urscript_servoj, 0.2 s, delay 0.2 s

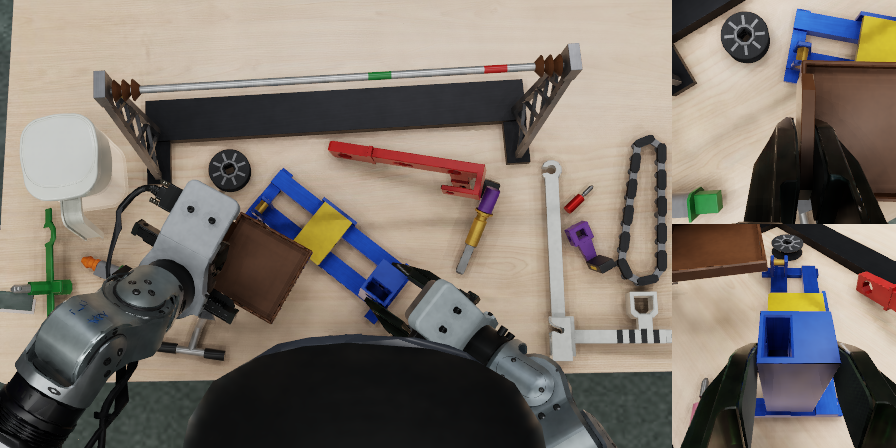R joints 2 -20 27 8 -2 -13 25, 184 -30 78, 55 72 -43, 80 -61 0, 37. L joints -9 46 -17 -27 -48 60 12, 221 137 88, 47 -25 -85, -47 -88 0, 6. Camera 109 20 821, 18 0 -98, 2 -100 0
servoj([0.0372, -0.3431, 0.4761, 0.1331, -0.0312, -0.2243, 0.4383]) # right
rq_move(141) # right
servoj([-0.1565, 0.8026, -0.3004, -0.4750, -0.8427, 1.0521, 0.2095]) # left
rq_move(238) # left

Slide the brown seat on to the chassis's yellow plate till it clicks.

servoj([0.0389, -0.3415, 0.4766, 0.1259, -0.0343, -0.1897, 0.4334]) # right
rq_move(255) # right
servoj([-0.2103, 0.7909, -0.4851, -0.3325, -0.6868, 0.9194, 0.0956]) # left
rq_move(255) # left
